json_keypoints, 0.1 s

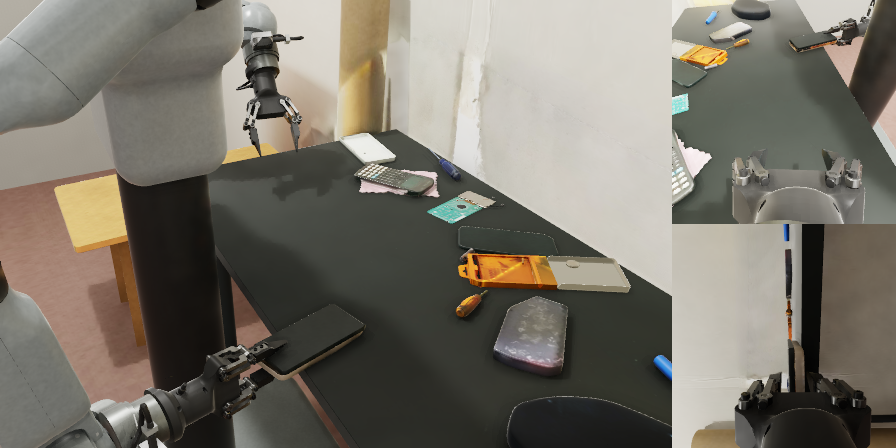R 76 -221 11, 97 23 0, 0 0 -100, 36. L 281 264 101, -12 -71 -70, -99 17 0, 76. Camera -190 -913 637, 40 78 -49, 89 -46 0
{"right": {"points": [-40.7, -249.2, 10.9, 76.0, -221.3, 38.6, 75.8, -221.0, -17.3]}, "left": {"points": [294.6, 348.7, 185.1, 233.4, 271.7, 101.3, 327.7, 255.7, 101.7]}}

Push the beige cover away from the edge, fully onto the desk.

{"right": {"points": [-67.1, -256.3, 18.2, 51.2, -227.9, 37.7, 47.4, -228.7, -17.8]}, "left": {"points": [294.7, 348.6, 185.0, 233.2, 271.7, 101.3, 327.9, 255.6, 101.7]}}
